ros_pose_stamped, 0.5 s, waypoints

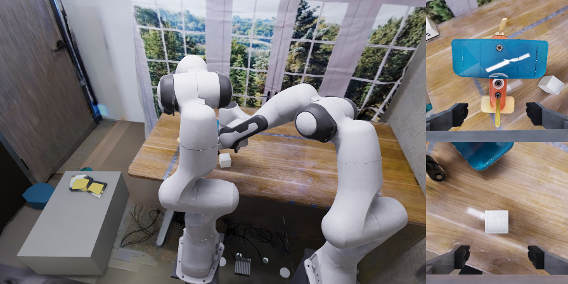R 444 216 121, 0 -1 -100, 35 -94 1, 78. L 565 440 212, 14 -8 -99, -49 -87 0, 78. Camera -477 111 1025, 73 14 -67, 19 -98 0
right_pose: {position: {x: 0.4436, y: 0.2160, z: 0.1209}, orientation: {x: 0.984, y: 0.176, z: 0.001, w: 0.005}}
right_gripper: {position: 0.0780}
left_pose: {position: {x: 0.5653, y: 0.4398, z: 0.2123}, orientation: {x: 0.964, y: -0.253, z: 0.081, w: 0.022}}
left_gripper: {position: 0.0780}

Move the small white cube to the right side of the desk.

right_pose: {position: {x: 0.4699, y: 0.2296, z: 0.0511}, orientation: {x: 0.984, y: 0.178, z: -0.001, w: 0.003}}
left_pose: {position: {x: 0.5652, y: 0.4398, z: 0.2123}, orientation: {x: 0.964, y: -0.253, z: 0.081, w: 0.022}}
